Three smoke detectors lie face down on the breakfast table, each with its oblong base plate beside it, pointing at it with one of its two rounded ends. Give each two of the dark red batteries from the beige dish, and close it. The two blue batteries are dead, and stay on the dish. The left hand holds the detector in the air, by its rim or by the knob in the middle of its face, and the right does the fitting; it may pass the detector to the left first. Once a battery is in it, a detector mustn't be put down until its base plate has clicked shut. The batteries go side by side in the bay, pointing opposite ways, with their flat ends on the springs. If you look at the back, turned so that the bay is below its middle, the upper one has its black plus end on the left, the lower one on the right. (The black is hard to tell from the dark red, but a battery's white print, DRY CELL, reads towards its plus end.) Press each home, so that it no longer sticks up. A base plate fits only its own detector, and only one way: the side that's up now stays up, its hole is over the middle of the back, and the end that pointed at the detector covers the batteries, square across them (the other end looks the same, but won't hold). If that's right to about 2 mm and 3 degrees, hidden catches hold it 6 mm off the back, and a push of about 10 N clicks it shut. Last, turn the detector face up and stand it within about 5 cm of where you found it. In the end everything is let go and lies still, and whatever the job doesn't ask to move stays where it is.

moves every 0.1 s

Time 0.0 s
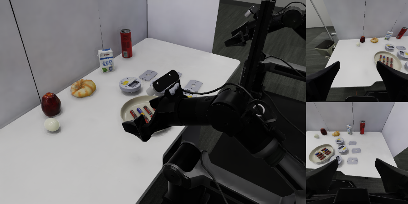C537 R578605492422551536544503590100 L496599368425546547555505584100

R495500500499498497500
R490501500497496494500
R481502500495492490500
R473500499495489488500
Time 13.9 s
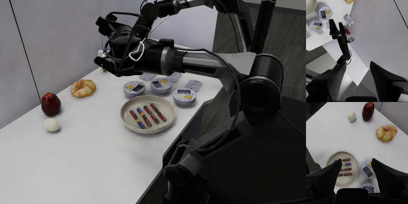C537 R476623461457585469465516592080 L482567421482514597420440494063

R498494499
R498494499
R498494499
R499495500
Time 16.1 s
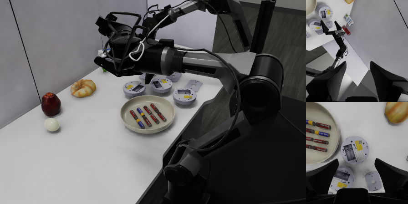C537 R487646483476595479434500575099 L482567421482514597420440494063

R502508499
R502508498
R502507499
R502506499
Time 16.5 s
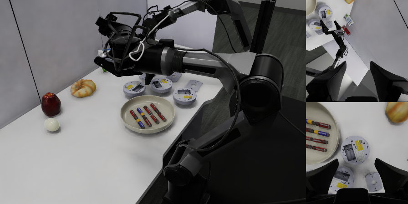C537 R488647483477595480434500575099 L482567421482514597420440494063

R502504499
R501502499
hold
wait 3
R502511499501499499500
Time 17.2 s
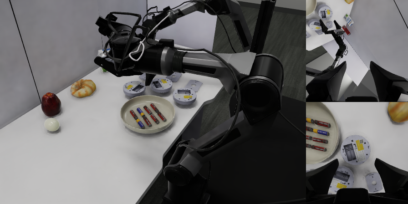C537 R488648483477595480433500574099 L482567421482514597420440494063

R503522498
R501526498
R498524498
R493515495
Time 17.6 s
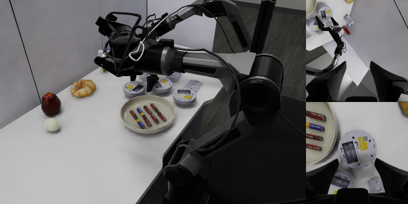C537 R489656482479596481432500573099 L482567421482514597420440494063

R489508492
R486502490
R484497489
R485494490
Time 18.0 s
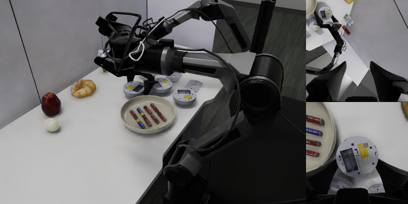C537 R485658479478596480432500573099 L482567421482514597420440494063

R487494490
R492495494
R496497497
R499498500
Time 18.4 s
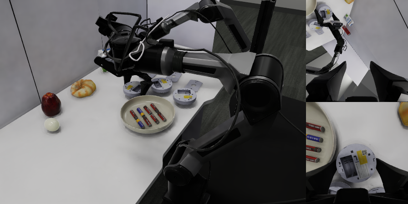C537 R482658477478596481432499573099 L482567421482514597420440494063

R499498500
R500497500
R499497500
R499497500
R499498500
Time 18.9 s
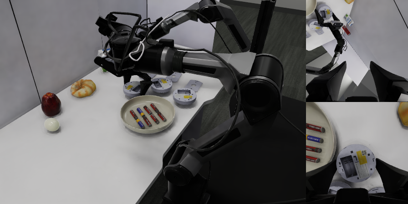C537 R482657477478596481432499574099 L482567421482514597420440494063

hold
hold
hold
R500500500500500500479
R500500500500500500479
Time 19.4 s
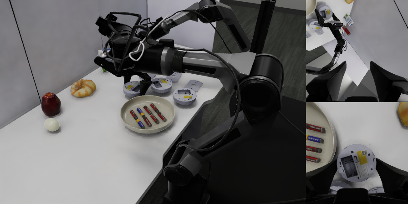C537 R482657477478596481432499574097 L482567421482514597420440494063

R500500500500500500482
R500500500500500500482
R500500500500500500482
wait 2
R500495500
R500491500
R500486500
R499481500
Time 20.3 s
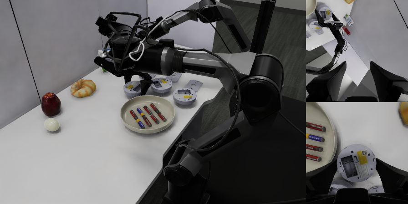C537 R483657477480596481432501573097 L482567421482514597420440494063

R498483500
R497485500
R497487500
R497489500
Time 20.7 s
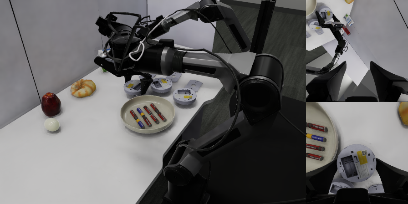C537 R483655477480596481432501574097 L482567421482514597420440494063

R497489500
R497491500
R498494500
R499497500
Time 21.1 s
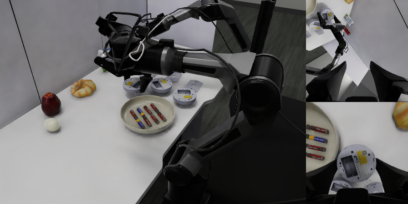C537 R483653477478596481432499574097 L482567421482514597420440494063

hold
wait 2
R499488499 L504494495501502502500
R498476497499501500490 L508488491502504505500
R497456490496504502490 L511486496502506507500
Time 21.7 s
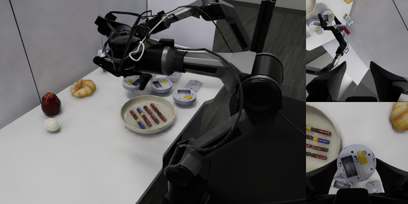C537 R482648477478596480433500574097 L482566420483513598421439494063

R497443483493506504490 L514486504503507508500
R498434472487510507490 L510490510502505506500
R498429462482513508490 L506495513501503504500
R500428456478516509490 L501498509
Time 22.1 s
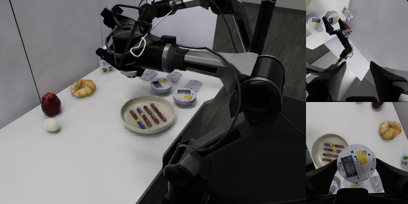C537 R481626468469590471442505581097 L486562422488510599425434498063

R501427455475517509490 L498500504
R503425458473517508490 L498500501
R504426461472517507490
R505426463470516507490
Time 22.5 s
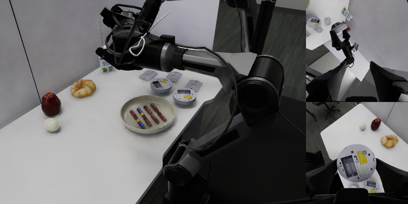C537 R483601455454577455457525587097 L486563423488510599424435497063

R504423463469515507490
R503424464468514507490
R502427465467513506490
R501435470469511505490
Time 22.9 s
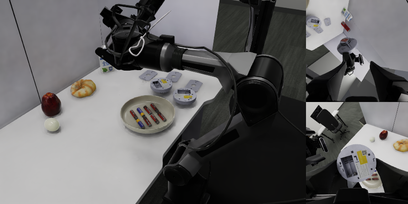C537 R485577443443556440468552579097 L485563423488510599425434497063

R500442474471510504490
R499454481477508503490
R498463485481506502490
R497477492488504502490
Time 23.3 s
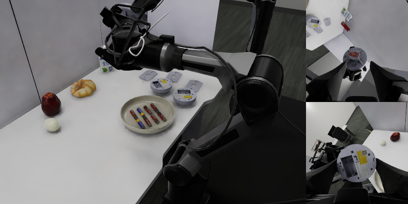C537 R486564436438541433473569567097 L485563423488510599425434497063

R496487497493503502490
R496492500497503502490
R496495501498502502490
R496496501498502502490
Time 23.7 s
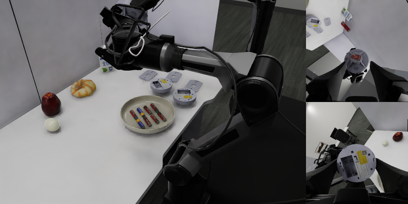C537 R486562435437539432473571565097 L485563423488510599425434497063

R495496501499502502490
R496497501
R498498501
hold
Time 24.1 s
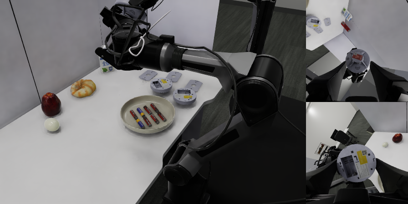C537 R485561436436537433473571565097 L485563423488510599425434497063

hold
hold
L498504509501500499500
L496507518501500497500
L495507522
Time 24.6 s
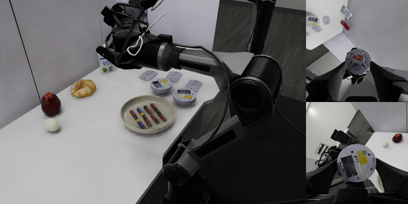C537 R485561436436537433473571565097 L485563427489509599424435497063

L494506522
L495504517
L498500513
L499499507
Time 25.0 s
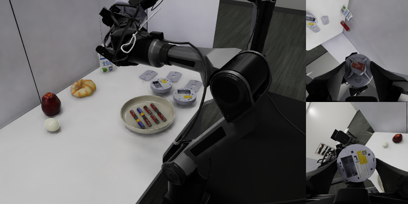C537 R485561436435537433473571565097 L483565433487510599423436497063

L500499504
L500500500
hold
hold
L501500499
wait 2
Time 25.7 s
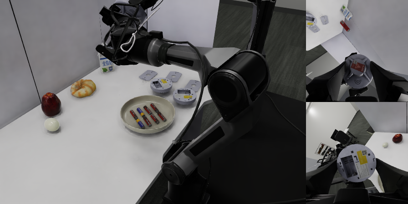C537 R485561436435537433473571565097 L483565433487510599423436496063

L500500499500500500460
L501500499500500500460
L501500499500500500472
L501500499500500500478
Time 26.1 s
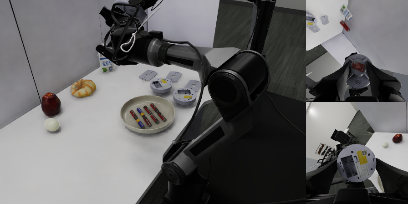C537 R485561436435537433473571565097 L483565433487510599423436496043

L501500499500500500478
L501500499500500500478
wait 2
R500501499500500500514
hold
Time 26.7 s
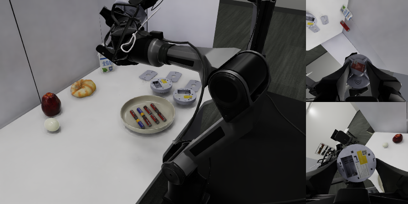C537 R485561435435537433473571565098 L483565433487510599423436496043

hold
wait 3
R503500503
R506498506
R513495512
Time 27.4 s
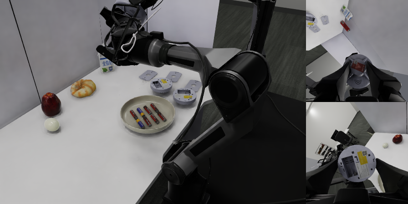C537 R486560436435536433473571565099 L483565433487510599423436496043

R519493517
R522493523502499499500
R523495526504498499500
R518511537515496501491 L508502502499504502490
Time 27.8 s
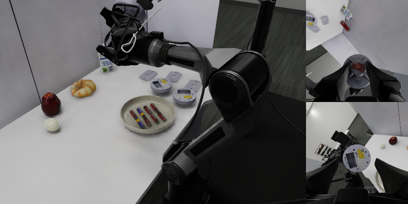C537 R492555444434536435471568567097 L483565433487510599423436497043

R513525547525494503491 L517505503497508503490
R503547551536488504486 L526508502496512505490
R495563552542484503490 L532510502495515506490
R490577540541477502486 L531510501495515505490
